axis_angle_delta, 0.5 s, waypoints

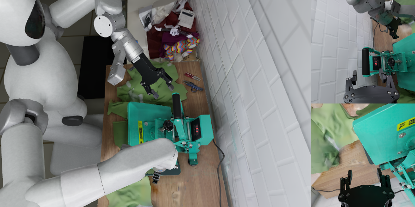R 425 -373 246, -1 0 -100, 37 93 0, 65. L 453 -162 494, 55 -60 -58, -72 0 -69, 59. Camera 401 -495 1054, 4 45 -89, 100 -9 0

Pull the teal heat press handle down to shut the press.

right position: 0.0 0.0 0.0; gripper: 6.6
left position: 0.8 -1.0 -0.3; rotation: 0.63 -0.26 -0.73 1.3; gripper: 6.0
